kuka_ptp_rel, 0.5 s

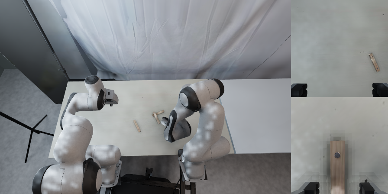R joints 9 27 14 -172 6 197 101, 222 -186 26, -7 6 -100, -64 -77 0, 46. L joints -1 -38 0 -160 0 121 46, 326 290 326, -1 0 -100, -3 -100 0, 78. Camera -163 42 1281, 49 -3 -87, -5 -100 0

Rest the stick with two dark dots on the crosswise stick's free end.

R: PTP_REL {A1 0.16, A2 1.17, A3 -0.13, A4 0.41, A5 0.29, A6 0.78, A7 -0.48}
R: GRIP(45.4)
